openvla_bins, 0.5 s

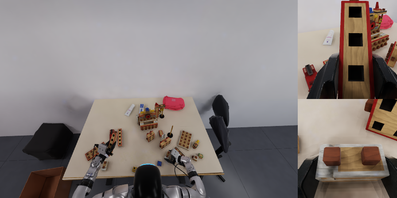R 147 454 942, -77 3 63, 48 -62 62, 63. L -251 299 815, 39 -60 70, 92 28 -27, 31. Camera 1004, 1 -70 -72

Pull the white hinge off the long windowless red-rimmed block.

128 128 128 127 128 128 255 127 130 133 123 126 121 0
